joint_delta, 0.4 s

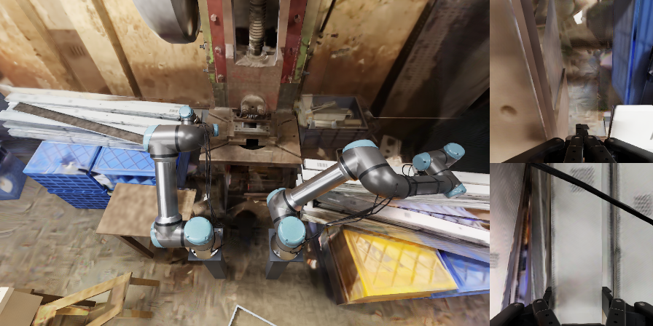R joints 14 -44 62 -110 -90 21, 315 -929 69, 0 -2 -100, 99 -12 0, 62. L joints 91 -44 86 -160 -94 8, 802 331 -2, 45 -6 -89, 13 99 0, 1. Camera -330 -10 1208, 57 1 -82, 1 -100 -1

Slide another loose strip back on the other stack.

R497519483496500497460 L542521461521481538499
